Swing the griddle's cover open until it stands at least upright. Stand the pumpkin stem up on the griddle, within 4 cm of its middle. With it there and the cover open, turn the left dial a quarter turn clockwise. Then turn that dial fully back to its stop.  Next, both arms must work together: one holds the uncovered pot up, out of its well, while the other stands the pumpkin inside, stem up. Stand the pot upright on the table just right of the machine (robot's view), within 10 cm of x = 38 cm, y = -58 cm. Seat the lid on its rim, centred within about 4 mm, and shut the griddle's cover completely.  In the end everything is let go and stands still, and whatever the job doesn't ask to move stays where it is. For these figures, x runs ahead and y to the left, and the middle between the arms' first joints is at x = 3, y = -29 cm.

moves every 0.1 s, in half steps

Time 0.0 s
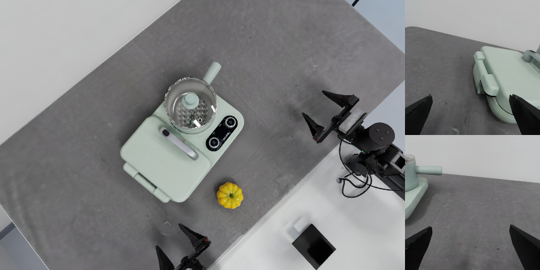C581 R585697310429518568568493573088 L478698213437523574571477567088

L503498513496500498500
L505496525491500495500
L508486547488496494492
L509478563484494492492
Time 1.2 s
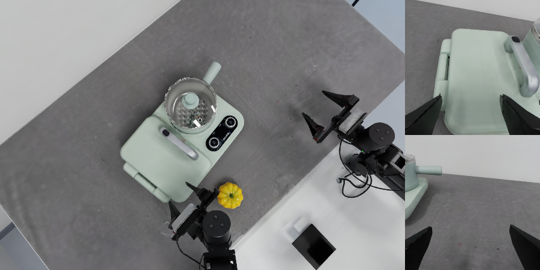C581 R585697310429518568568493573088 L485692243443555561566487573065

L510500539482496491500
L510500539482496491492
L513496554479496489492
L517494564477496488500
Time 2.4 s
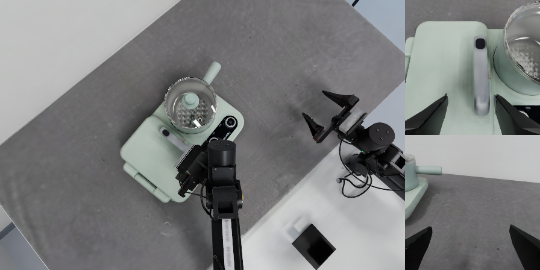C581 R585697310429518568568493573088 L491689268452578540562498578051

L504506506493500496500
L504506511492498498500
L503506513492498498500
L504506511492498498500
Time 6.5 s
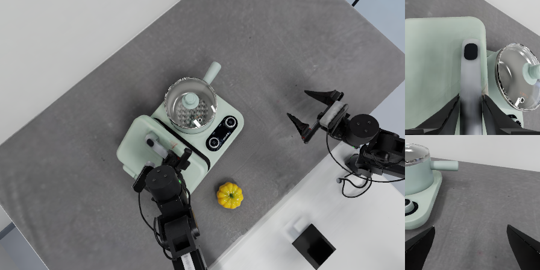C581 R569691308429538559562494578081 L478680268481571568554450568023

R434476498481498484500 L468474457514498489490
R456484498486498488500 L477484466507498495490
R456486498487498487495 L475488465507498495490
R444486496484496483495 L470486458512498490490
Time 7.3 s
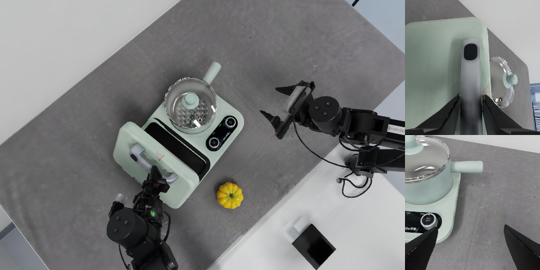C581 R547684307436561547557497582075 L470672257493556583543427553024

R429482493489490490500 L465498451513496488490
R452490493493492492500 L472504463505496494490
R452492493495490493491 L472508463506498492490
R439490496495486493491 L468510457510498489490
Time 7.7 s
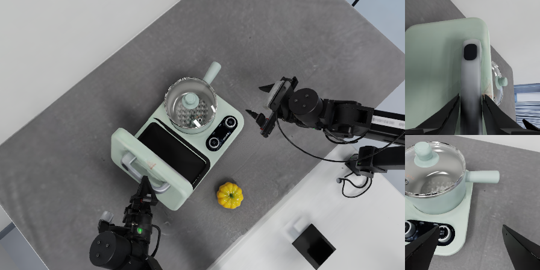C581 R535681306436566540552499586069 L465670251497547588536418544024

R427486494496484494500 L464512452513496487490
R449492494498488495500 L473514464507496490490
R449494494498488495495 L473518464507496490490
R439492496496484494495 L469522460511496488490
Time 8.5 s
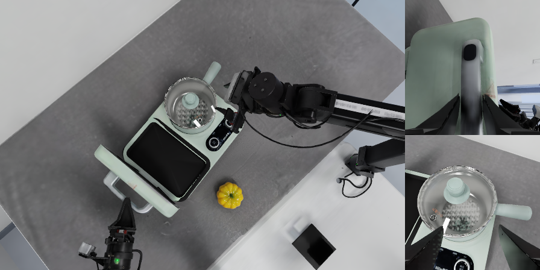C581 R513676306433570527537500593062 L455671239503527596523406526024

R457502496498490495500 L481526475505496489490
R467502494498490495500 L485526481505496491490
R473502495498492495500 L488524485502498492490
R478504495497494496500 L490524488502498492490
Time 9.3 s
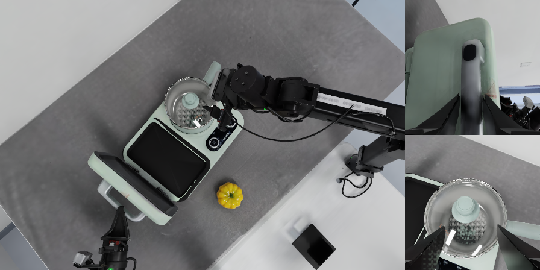C581 R505675306433571522532501595058 L452672234503520598517403519024

R482506495500494496500 L494522490499498493490
R486506497500494496500 L493522492499498493490
R493508496 L496520496498498495526
R496508498 L497518496497496496526
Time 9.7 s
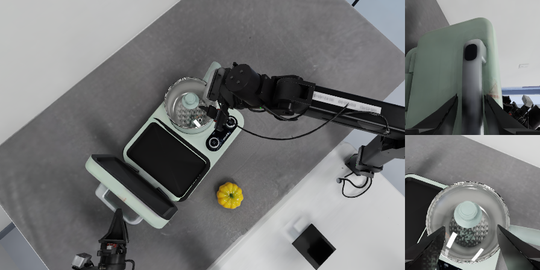C581 R502674306434572520530500596058 L451674233503518598515403518028

R496508498 L498514499497498496520
R496508498
R496508498
R496508498
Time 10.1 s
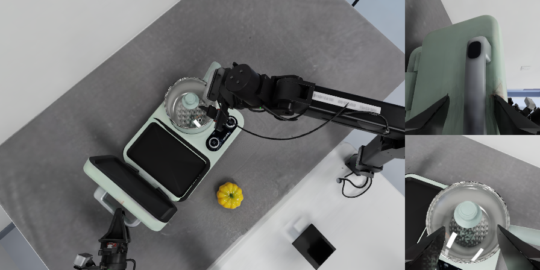C581 R502675306434572520530500596058 L450676233502520598513403519048

R498508499
R499506497
hold
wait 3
R491510500 L500496487
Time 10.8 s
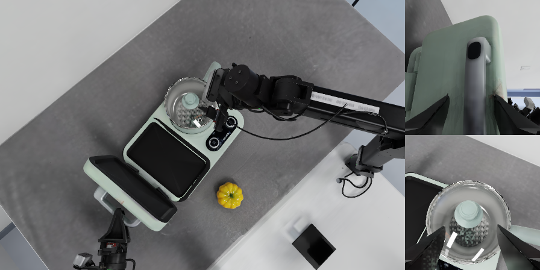C581 R502675306434573520529500596058 L450676232503520598513403519048

R484518501 L500494473
R473524504 L511488452496502503500
R466524505 L522480439493504505500
R470518505 L525484450494504504500
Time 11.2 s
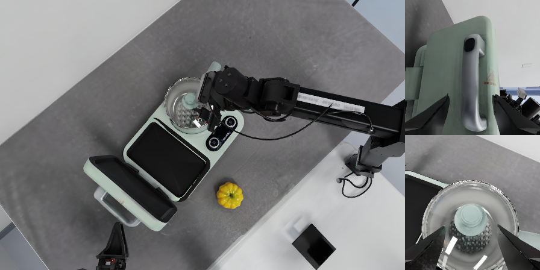C581 R497681306435574519529500596058 L451672223502522597515404522048

R478516504 L542486461487508504500
R477512506 L557480464478512509500
R477512506 L558480465475512510500
R478514507 L565486468470512511500
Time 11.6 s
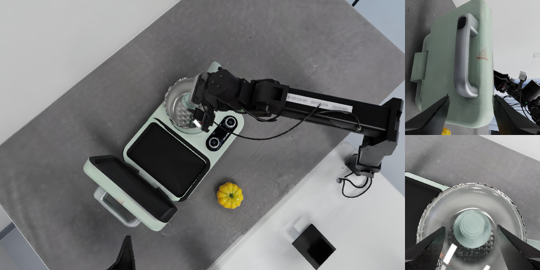C581 R494685307435573519528500596058 L460668217506535594523408532048

R481514506 L569490470465514516500
R487506504501502503460 L573498479462516517540
R492500503501502503460 L577510490461516514540
R495496502501502503460 L576520500461514514525
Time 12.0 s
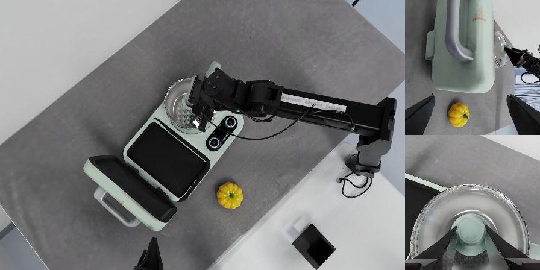C581 R492686307435573520529500596029 L472666214509553584536419547082

R495496502499500502472 L572526508464512513506
R495496502499500502472 L546524506474506507500
R496496503501500503472 L540530509477502506500
R497496501 L550538516474504507500
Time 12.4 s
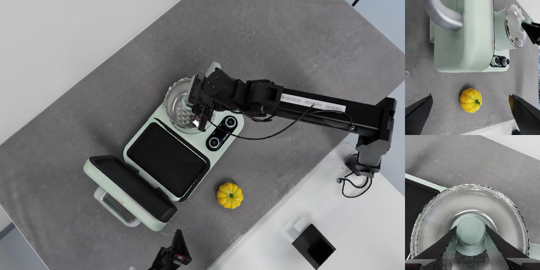C581 R492686307435574520529500596029 L485671217511570570549434557087

R495496502 L553536520475504510500
R496490503 L547538522474502511500
R497484501 L546542524472502511500
R497480501 L544540524474500511500
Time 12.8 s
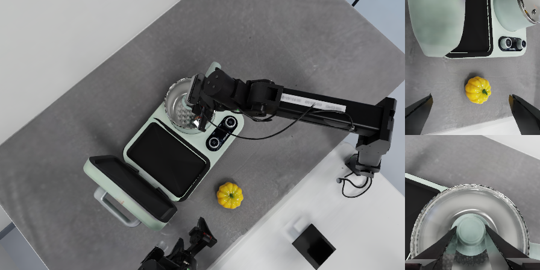C581 R493686307436574519529500596029 L497678222510581557558448563087

R495466502 L544542524474500511500
R492450503 L545544527473500513500
R493448501501500507490 L537540523476500512500
R495458502 L536538523475500514500
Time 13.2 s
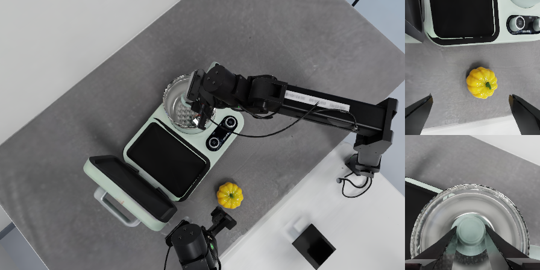C581 R492681307435574520529500596029 L506685227508589544565461566087

R497468501 L542540524474502516500
R495472502 L534534522478502513500
R494478504 L532534521478502513500
R494484504 L536534523478504513500
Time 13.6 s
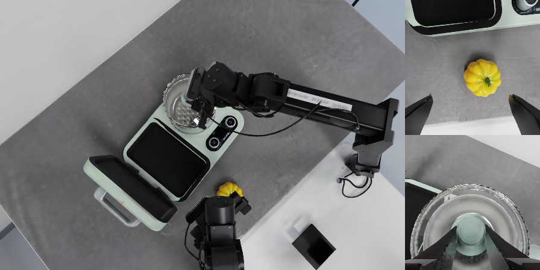C581 R492678307436574519529500596029 L514693231503596528571478567087

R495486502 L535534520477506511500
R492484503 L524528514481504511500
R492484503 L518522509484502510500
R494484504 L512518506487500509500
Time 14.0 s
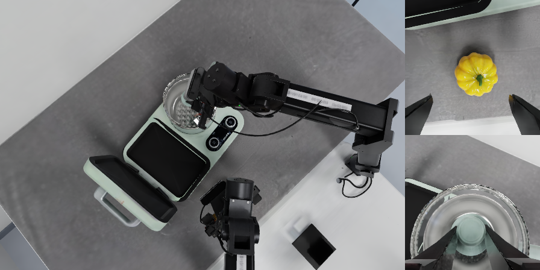C581 R492678307436574519529500596029 L522699236500599514576491564087

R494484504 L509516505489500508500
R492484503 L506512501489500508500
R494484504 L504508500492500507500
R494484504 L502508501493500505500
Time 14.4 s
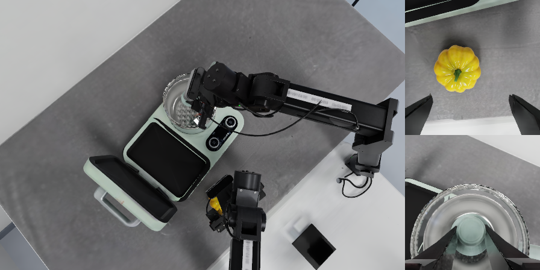C581 R492678307436574519529500596029 L524701237499600509578495563087

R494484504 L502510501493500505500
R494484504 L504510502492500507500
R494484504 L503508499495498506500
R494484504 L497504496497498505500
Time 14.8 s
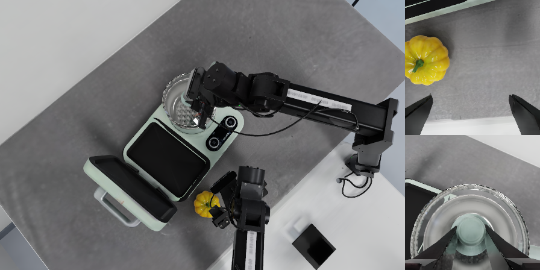C581 R492678307436574519529500596029 L526703238498600506579498561087

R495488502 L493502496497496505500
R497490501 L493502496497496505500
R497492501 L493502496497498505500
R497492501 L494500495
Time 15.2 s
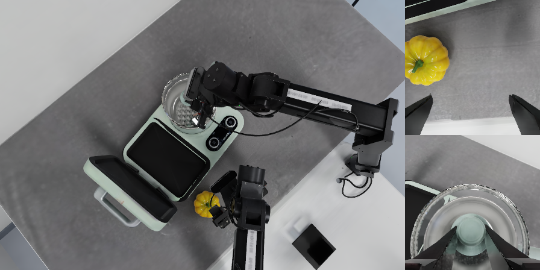C581 R492677307435573519529500596029 L526703238498600506579498561087

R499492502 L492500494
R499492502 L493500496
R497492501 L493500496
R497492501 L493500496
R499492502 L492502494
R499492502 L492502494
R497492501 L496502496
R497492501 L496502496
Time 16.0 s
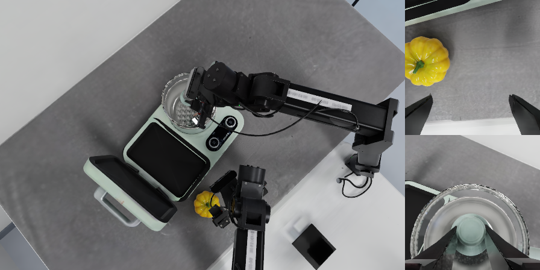C581 R492677307435573519529500596029 L526703239497600506579499561087

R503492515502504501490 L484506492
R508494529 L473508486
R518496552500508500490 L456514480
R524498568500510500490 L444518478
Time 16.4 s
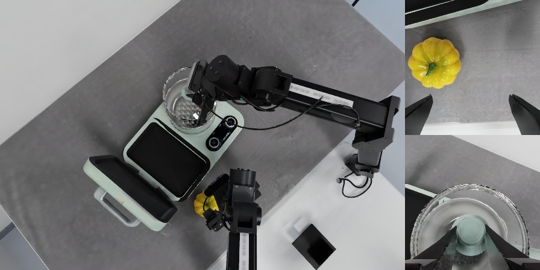C581 R493677313435573521532501595029 L520705236496600505578500563087

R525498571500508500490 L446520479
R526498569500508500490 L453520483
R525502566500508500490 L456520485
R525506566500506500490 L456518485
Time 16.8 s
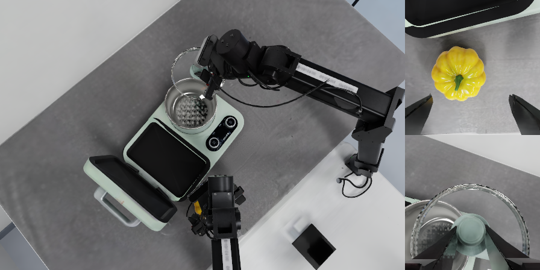C581 R499676328436573526539501592029 L511709232496600505578501563087

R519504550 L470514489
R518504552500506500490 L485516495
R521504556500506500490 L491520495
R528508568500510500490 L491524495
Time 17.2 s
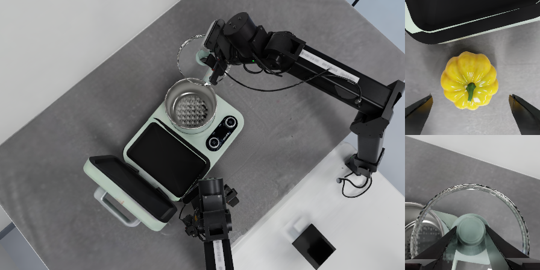C581 R502677337437573528542501591029 L508711231496600505578500562087

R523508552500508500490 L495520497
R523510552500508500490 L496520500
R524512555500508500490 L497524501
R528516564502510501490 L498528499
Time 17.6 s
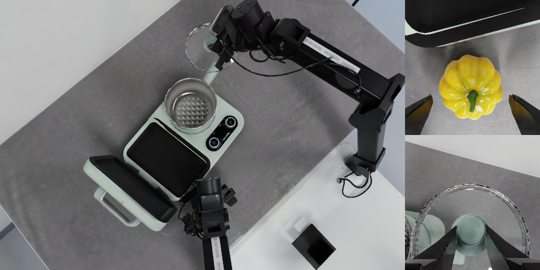C581 R509680349440573532548501587029 L507716231496600505578500562087

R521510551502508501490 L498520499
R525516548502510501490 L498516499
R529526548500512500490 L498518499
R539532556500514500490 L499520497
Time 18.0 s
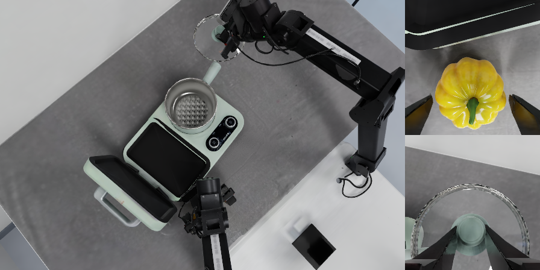C581 R515684359443574537555501584029 L507719231496600505578500562087

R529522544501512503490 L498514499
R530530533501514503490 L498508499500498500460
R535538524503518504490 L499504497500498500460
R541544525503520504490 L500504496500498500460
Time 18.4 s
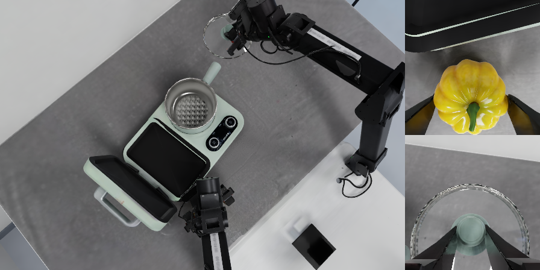C581 R522693365447574541562502578029 L506720232496600505578500562078

R532524525504516502490 L500504496500498500460
R529526517505514503490 L500502496500498500460
R533538506504512504490 L500502496498498499460
R538552499503512504490 L500504496
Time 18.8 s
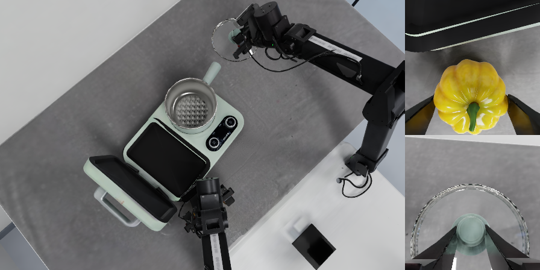C581 R529703366451574545568501573029 L506720232496600506578500562078

R529534504503510504490 L500504496
R528530507504510504490 L500502496
R530536506504512504490 L500502496
R535544506504512502490 L500504496
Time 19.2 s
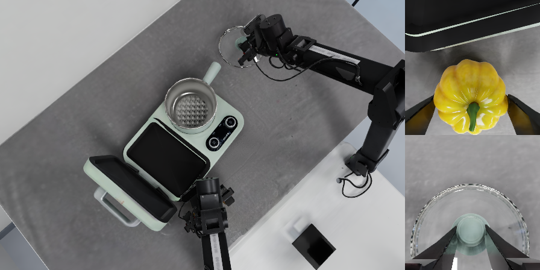C581 R536713365453574548573501569029 L506720232496600506578500562078

R527542505504510502490 L500494496
R514532507505506503490 L500482496
R504524506504504504490 L500458496
R501524507 L500442496
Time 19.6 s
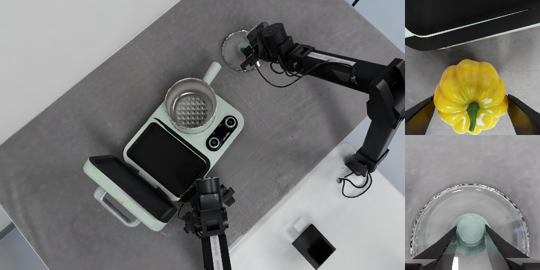C581 R539718365454573550574501567029 L506717232496600505578500562078

R502520505 L501452494
R503508504500502500526 L502464492
R504504502500502500526 L502468492
R504506502499502497521 L501468494
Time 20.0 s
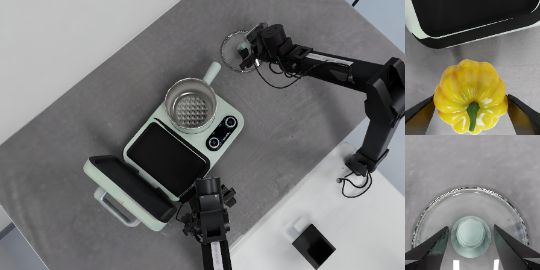C581 R538719366453571552575501567052 L506707232496600506578500562078

R505510498 L501474494
R509512496 L503480495
R510516494 L502482496
R510516494496502496500 L502490496
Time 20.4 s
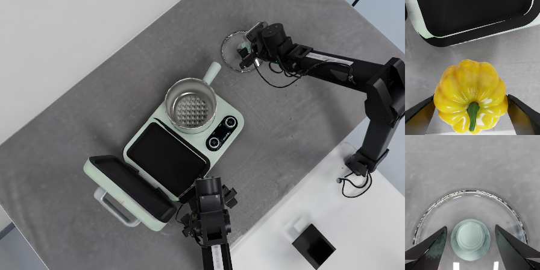C581 R538719367452571552575501567054 L506703232496600505578500562078

R510516494496502496500 L500490496
R510516494 L500488496
R510516494 L502484496
R510516494 L502486496
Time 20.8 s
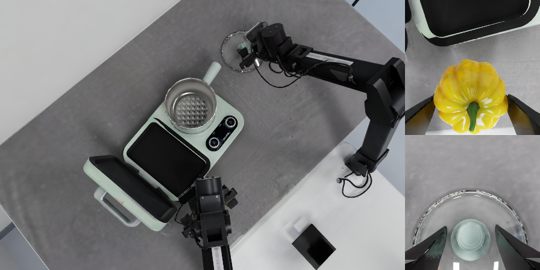C581 R538719367452571552575501567054 L506702232496600505578500562078

R510516494 L502492496
R510516494 L500498496
R509514496
R506510496
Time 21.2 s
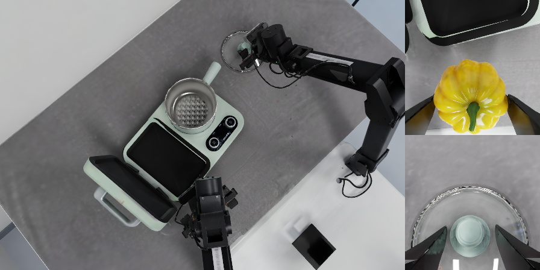C581 R538720366454572552575501566054 L506701232496600505578500562078

R503506499
R503506499
R503506499
R503504499
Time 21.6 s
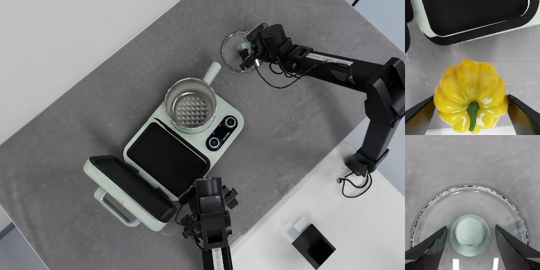C581 R538720366454572551575501566054 L506701232496600505578500562078

R503504499
R503504499
R503504499
R503504499
R502504501
hold
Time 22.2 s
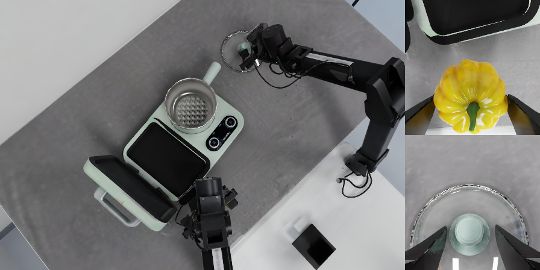C581 R539720366454573551575501566054 L506701231496600505578500563078

hold
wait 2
R504490496 L498496513498498504490
R507476490 L494492524499496506490
R508458471501496498500 L485486546496492512490
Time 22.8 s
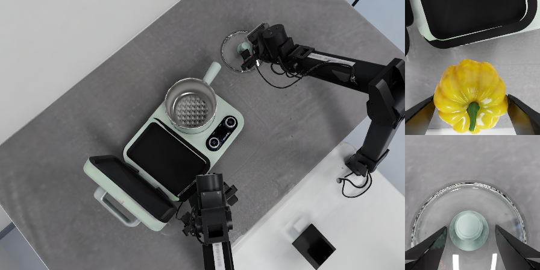C581 R540718365455573551575501566054 L506700235494600504577502564078

R507446454499492497500 L477482562495488515490
R504456453499490497500 L479486554495490513490
R497472445496486494500 L473490549496488512490
R489482429496482491500 L465490552496486512490
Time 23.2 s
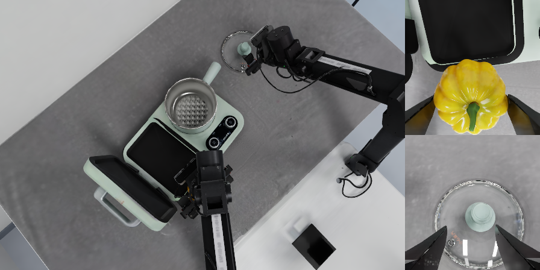C581 R540711356454575547571500570054 L502697246487599501571509569078

R483482419495478488500 L457494559495486513490
R489486447497484492500 L469496538495490509490
R492486449497484492500 L464504531499492502490
R488482436497482492500 L452506536503492495490
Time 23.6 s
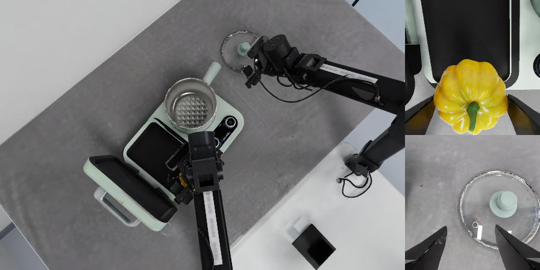C581 R538708344453579540563498577054 L495697255484599499566512574078

R482478421496476491500 L443512550505492491490
R490486448496484494500 L465510534501496494490
R491488451496484491500 L467512526501498494490
R484484438496480491500 L457514532502498492490
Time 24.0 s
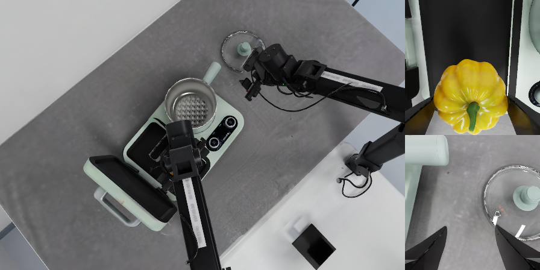C581 R536707335454582534556497583054 L488698261488599500563507578078

R479480422496476489500 L441520537505494491490
R486486448496484494500 L461516523503496495490
R488488449496484494495 L476516517501498494490
R482486437496480491495 L480518521503500495490
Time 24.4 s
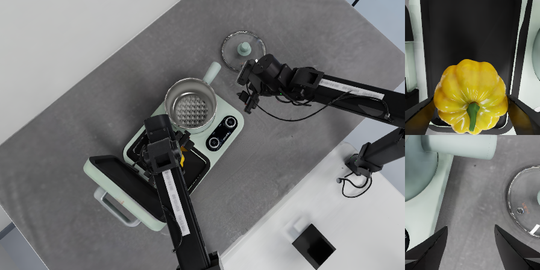C581 R532704322456586525544496590051 L478701266492600503559502581078

R476484423496474489500 L471526521503498495490
R486490448496482494500 L478518516
R488496449496484491500 L487518512
R480494438496482491500 L495522509
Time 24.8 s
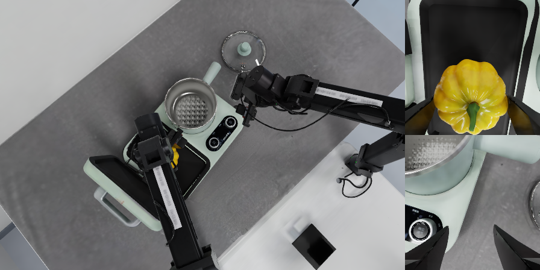C581 R528702311458589518533496595050 L474704268494600504557501582078

R475492422495476488500 L495528511
R486496448496484491500 L495522506
R488498449496486491500 L496520504
R480496438496482491500 L498520504
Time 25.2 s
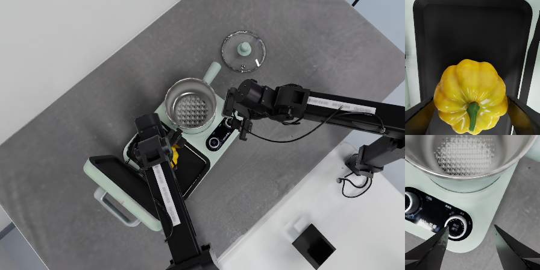C581 R525702302461591512523497597050 L473707269494600503557501582078

R474494424494478490500 L500522504
R485496450495486493500 L500516504
R487500451496486491500 L500514504500502500514
R480498438496482491500 L497512505498502499511
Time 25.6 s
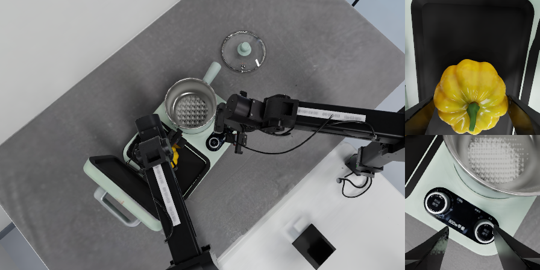C581 R520701290466594505511499599050 L473709269494600504557500582083

R480498434496482491500 L500512504498502499508
R487498451496486494500 L499508502
R491498464496490494500 L499506502
R496500478497492496500 L499494502
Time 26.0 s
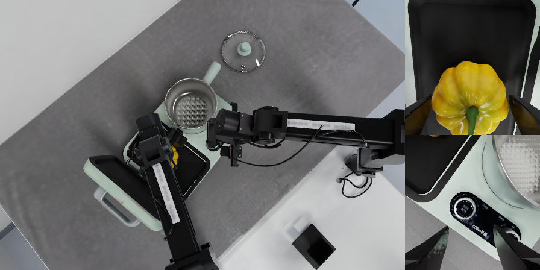C581 R517701282469595502504499600050 L473709269494600503557501582087

R502500487 L501484503502502501500
R503500495 L499458502504502500500
R502500496 L498442504506502501500
R502500496 L498450504
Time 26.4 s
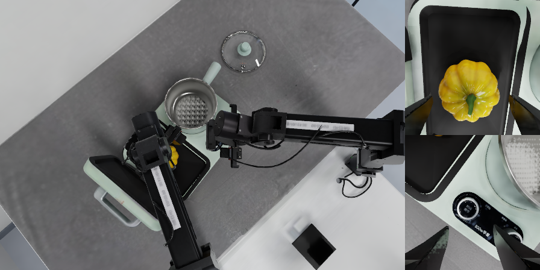C581 R516701281469595501503500600050 L473701270493600507557498582087

R502498496 L496464504505502503500
R503500495 L493472505507502504500
R503500495 L489474508509502505500
R500498496 L491472509509502505500
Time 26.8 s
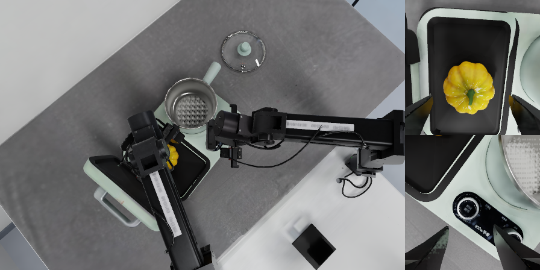C581 R517701281469595501503500600050 L472695271491599511557496582087

R500498496 L491478509507502504500
R502500496 L494484508505502503500
R502500496 L496492504
R502500496 L496492504504502502500
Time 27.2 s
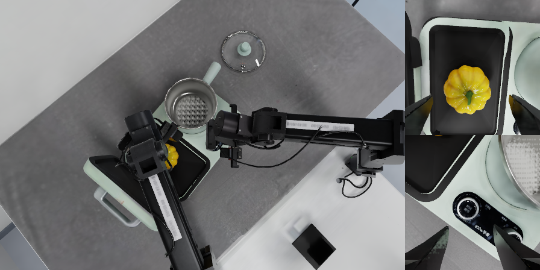C581 R516701281469595501503500600050 L471692272490598514557494582087

R502500496 L495488506
R503500495 L494484508505502503500
R502498496 L495492506
L497500505
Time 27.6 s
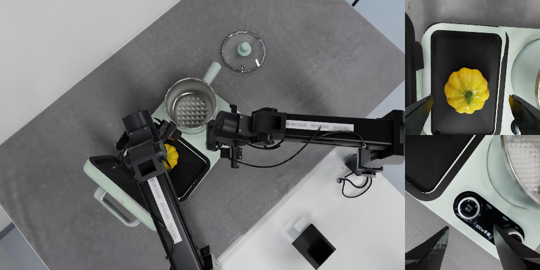C581 R517701281470595501502500600050 L470689273489598517557492581087

L498502504
L499506502
L499506502
L498506504
L500506504
L501506503
